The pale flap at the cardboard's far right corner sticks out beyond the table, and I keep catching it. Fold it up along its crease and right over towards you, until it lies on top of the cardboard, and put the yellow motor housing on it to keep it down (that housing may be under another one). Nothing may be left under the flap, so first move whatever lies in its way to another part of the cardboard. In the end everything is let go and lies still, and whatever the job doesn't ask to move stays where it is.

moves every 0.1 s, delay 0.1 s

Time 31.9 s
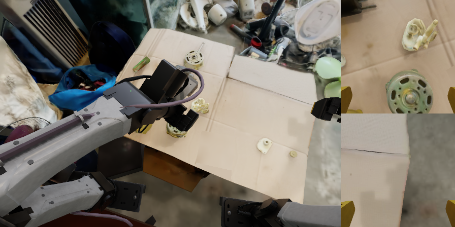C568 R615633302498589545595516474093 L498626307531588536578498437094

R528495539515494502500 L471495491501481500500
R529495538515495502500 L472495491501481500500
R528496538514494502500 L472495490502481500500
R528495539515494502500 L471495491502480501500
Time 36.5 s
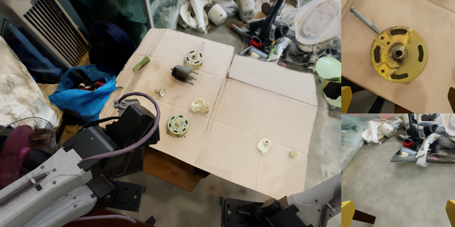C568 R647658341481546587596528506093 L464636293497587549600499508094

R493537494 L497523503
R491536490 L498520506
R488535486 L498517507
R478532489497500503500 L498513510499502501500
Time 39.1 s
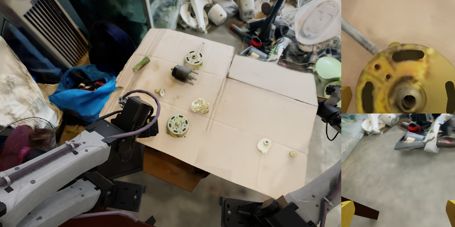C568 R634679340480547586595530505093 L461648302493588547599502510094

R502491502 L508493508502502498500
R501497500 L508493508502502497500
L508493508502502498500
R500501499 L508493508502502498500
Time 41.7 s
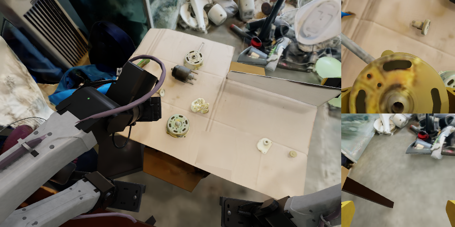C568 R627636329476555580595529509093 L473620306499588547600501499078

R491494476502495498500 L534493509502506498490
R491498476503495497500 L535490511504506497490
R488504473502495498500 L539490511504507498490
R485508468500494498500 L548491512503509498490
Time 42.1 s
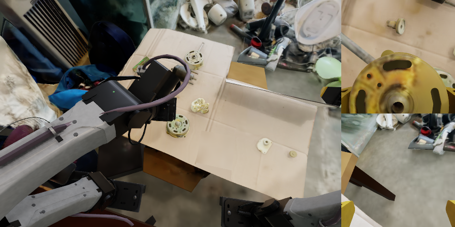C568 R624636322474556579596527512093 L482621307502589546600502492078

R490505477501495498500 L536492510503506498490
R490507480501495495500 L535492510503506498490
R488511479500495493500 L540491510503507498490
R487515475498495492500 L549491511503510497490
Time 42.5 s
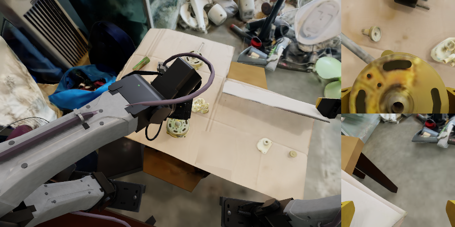C568 R620638314472558576595526515093 L493621309506589545599502484078

R494512481499496492500 L537492509503507497490
R496514484497496490500 L537493508502508498490
R496516485496496489500 L542493508502510498490
R493520482494496488500 L551494508502512498490
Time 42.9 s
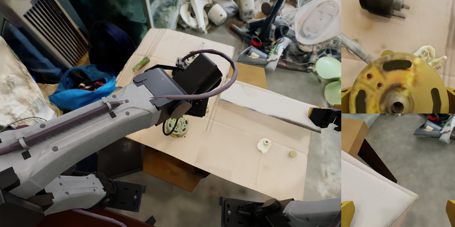C568 R616642309473562574596520518093 L505620312510588546597501477078

R495516486495497491500 L539494505501510498490
R498510491497498494500 L540494505501510498490
R502505496499499496500 L544493506501511497490
R502504497500499497500 L551494506501513498490
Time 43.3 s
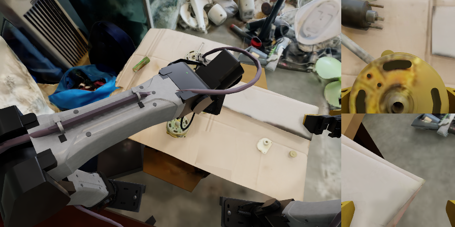C568 R614646305477567570597513519093 L516620314514588546595501469078

R501503497 L539496503500511498490
R501503497 L539496502500511499490
R501503498 L543496503500512499490
R501503498 L551496504500514498490
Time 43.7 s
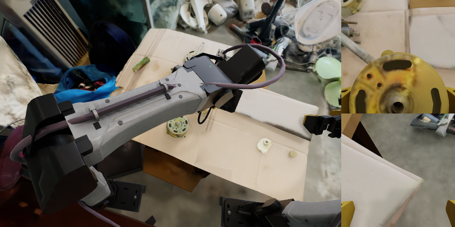C568 R614646305478568570597512519093 L528620316518588545592501461078

R501503498 L539498500499511499490
R501503498 L538498500499511499490
R501503498 L542497501499512499490
R501503498 L551496503500514498490
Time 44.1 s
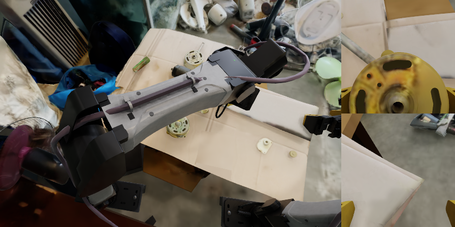C568 R614646305478568570597512519093 L540620318522588543588501453078

R500503498 L539499499499512499490
R499503498 L539502498499512499490
R499502499 L541503500499513499490
R500502499 L547503501500514498490
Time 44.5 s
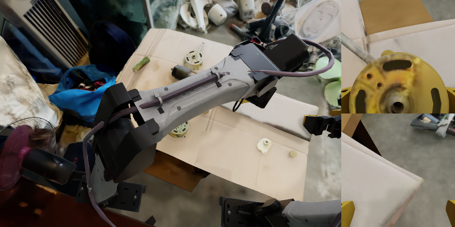C568 R614646305478568570597511520093 L553620321527588540583501444078

L536519498499512499490
L525531496499508499490
L516527496499506499490
L508532494499504501490
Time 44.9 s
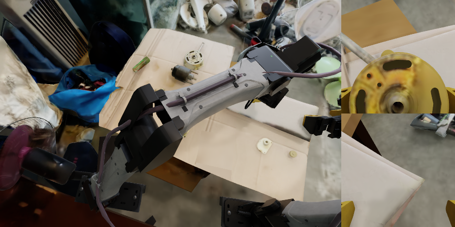C568 R614646305478568570597511520093 L561625322530587539579500438078

L505537493498504501490
L504539492498504502490
L502531492498504502490
L503526492498504502490
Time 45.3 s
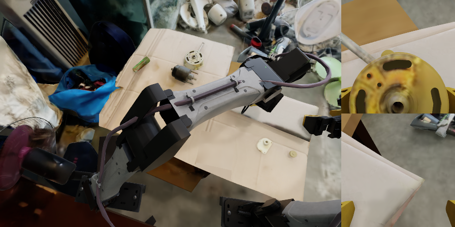C568 R614646305478568570597510520093 L562633322531587539578500438078

L504523493498503501490
L505523493498503500490
L504524492498503501490
L503523492498503502490
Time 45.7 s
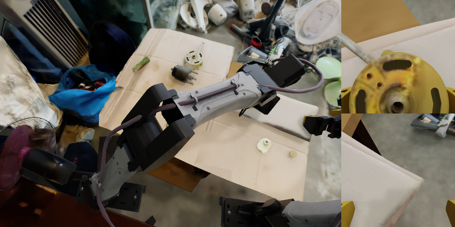C568 R614646305478568570597510520093 L562638322531587539578500438078

L504521492498503501490
L504520493498503501490
L503520493498503501490
L503518493498503501490
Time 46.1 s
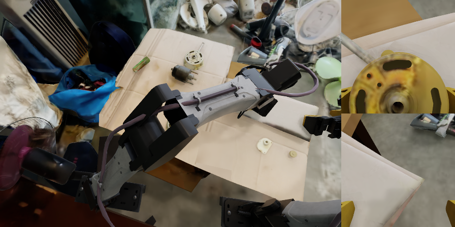C568 R614646305478568570597510520093 L562641322531587539578500438078

L503516493498503501490
L503513493498503501490
L504511493498503500490
L504511493498503500490
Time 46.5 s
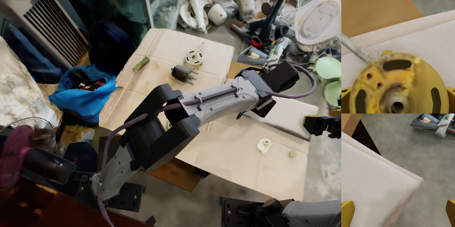C568 R614646305478568570597510520093 L562643322530587539578500438078

L503511493498503501490
L504511493498503501490
L504511493498503501490
L504510493498503501490
L504510493498503500490
L504509494498503500490
L503510493498503501490
L504510493498503501490
L504510493498503500490
L504509493498503500490
L504510493498503501490
R500489500 L504507493498503501517
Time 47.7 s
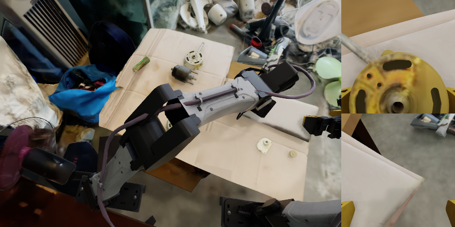C568 R614646305478568570597511520093 L562643322531587539578500438078

R500479500 L504504493498503500517
R502463501 L504504494498503500512
R507448504503500495500 L504505493498503500500
R510452506505500493500 L504505493498503500500
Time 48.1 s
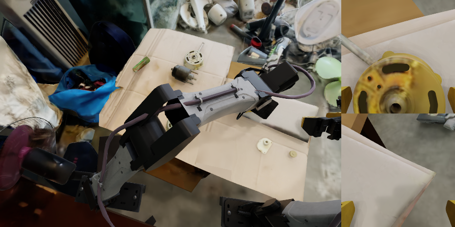C568 R611642303473569567596519520093 L562643322531587539578500438094

R505453501505500492500 L504489493498503500500
R496455492503500495500 L504473493498503500500
R491457486503500495500 L501459491499503499500
R492461485505500493500 L500449491501503495500
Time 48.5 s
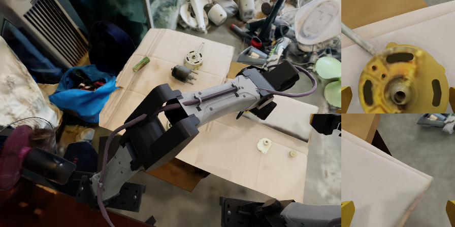C568 R610633301474569567596518519093 L560642321526589536578502438094

R490469483504499493500 L495447488501503495500
R483480479503499496500 L487450482502503494500
R478487477503498497500 L477462476501503495500
R478489478503498498500 L472477473500503497500
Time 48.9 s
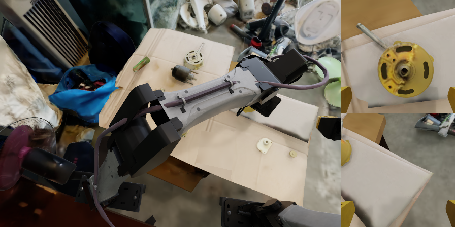C568 R608625295477569569597513519093 L555629318528588537578502438094

R483489485503498498500 L481486479500503498500
R486490488503498497500 L484488481500503498500
R486491489503499498500 L487489483500503498500
R486492488503499498500 L486488483500502497500
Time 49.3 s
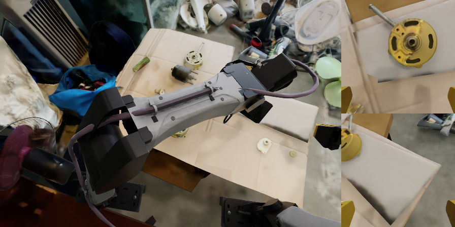C568 R603624289477569569597513519093 L547626312528589537578502437094

R487492490503499498500 L490486486500502496500
R489493492503499498500 L492487487500502497500
R490493494503499499500 L495489488500502497500
R490494494 L495491489500502497500
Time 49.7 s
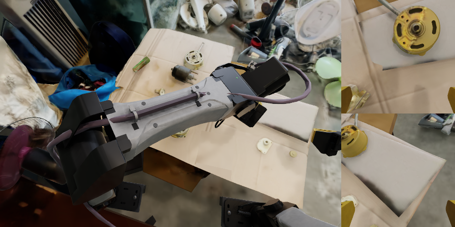C568 R601623286478569569597512519093 L542624309528588537578502437094

R491494495 L495491489500502497500
R491494495 L496490489500502497500
R491494495502499498500 L496490490500502497500
R492494496 L499491491500502497500
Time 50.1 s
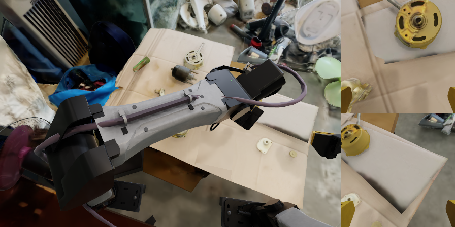C568 R600623284478569569597512519093 L540624307528589537577502437094

R493494498 L501492493500502497500
R494495499 L502493494500502497500
R494496499 L502494494500502497500
R494496499 L502494494500502497500
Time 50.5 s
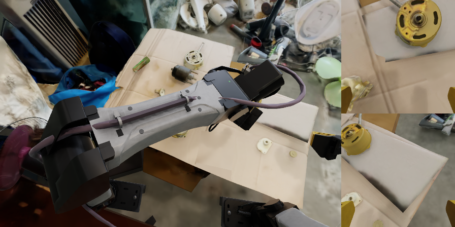C568 R599622284478569569597511520093 L539623307528589537577502437094

R494496499 L503493494500502497500
R496496500 L503492494500502497500
R497498500 L503492494500502497500
L503492494500502497500
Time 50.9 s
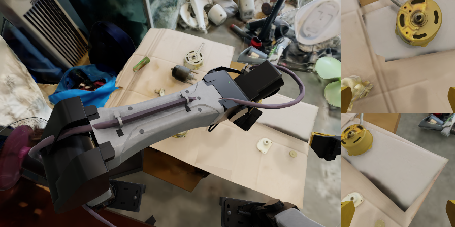C568 R598621283479568570598510520093 L539624307528589537577502437094

L503492494500502497500
L503492494500502497500
L503494495500502497500
L502497496
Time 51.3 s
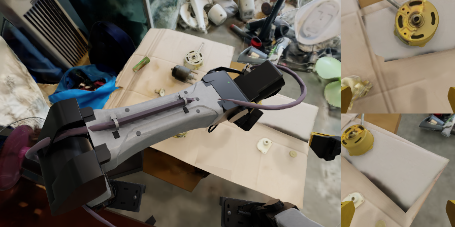C568 R598621283478568570597510520093 L539622306530588537577501436094

L501500497
L500502498
L500501498
L500501498
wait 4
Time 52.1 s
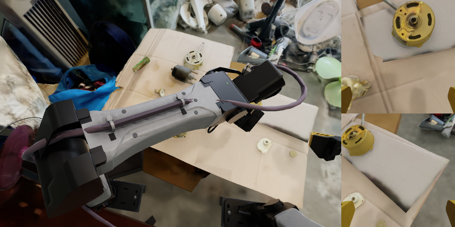C568 R598621283478568570597510520093 L540622306531588537577500436094

hold
hold
hold
hold
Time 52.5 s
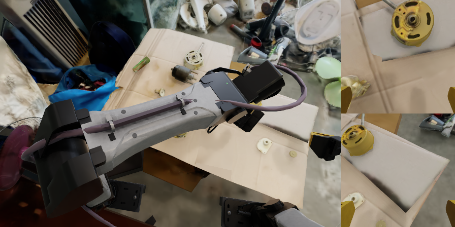C568 R598621283478568570597510520093 L540622305531588536576499435094

hold
hold
hold
hold
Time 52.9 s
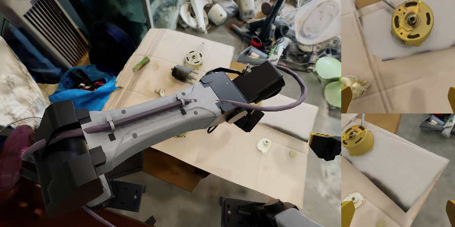C568 R598621283478568570597510520093 L540622305532588536576499435094

hold
hold
hold
hold
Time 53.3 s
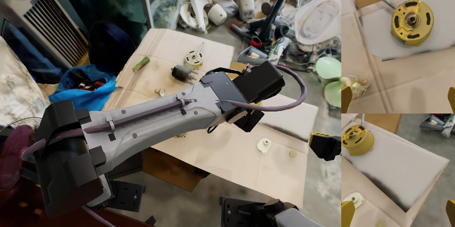C568 R598621283478568570597510520093 L540622305532588536576499435094

done
